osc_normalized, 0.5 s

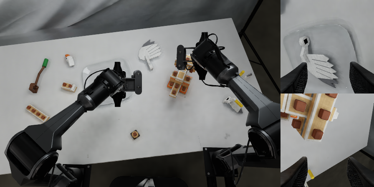R 370 -265 220, 47 -29 -83, 84 -14 52, 51. L 320 66 167, 40 -2 -92, -91 12 -40, 52. Camera -20 -13 840, 40 1 -92, -11 -99 -6

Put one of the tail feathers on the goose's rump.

[-0.034, -0.196, -0.022, 0.286, -0.036, -0.470, -0.04, 0.007, -0.435, -0.011, -0.327, 0.057, 0.461, -0.04]
